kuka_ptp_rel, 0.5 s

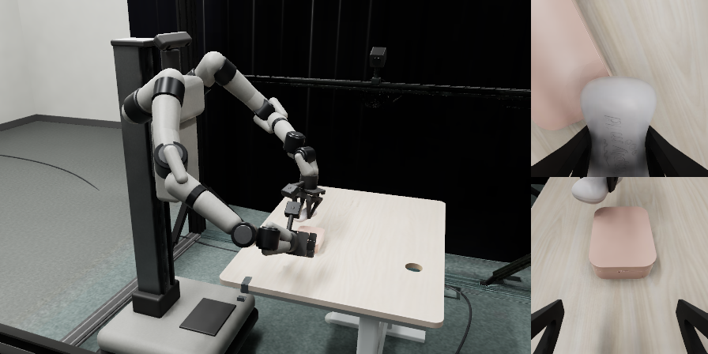R joints -31 40 -35 -55 27 -28 -81, 480 -200 71, -1 88 -47, 100 1 0, 88. L joints -41 26 -58 -98 -31 31 -80, 447 3 72, -7 -12 -99, -91 40 2, 41. Camera 817 -1391 724, -32 88 -34, 94 34 0

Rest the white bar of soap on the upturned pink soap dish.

R: PTP_REL {A1 0.08, A2 -0.19, A3 0.14, A4 0.18, A5 -0.04, A6 -0.07, A7 -0.17}
R: GRIP(90.0)
L: PTP_REL {A1 -0.18, A2 -11.58, A3 -0.25, A4 8.28, A5 -0.24, A6 16.51, A7 2.58}
L: GRIP(34.7)
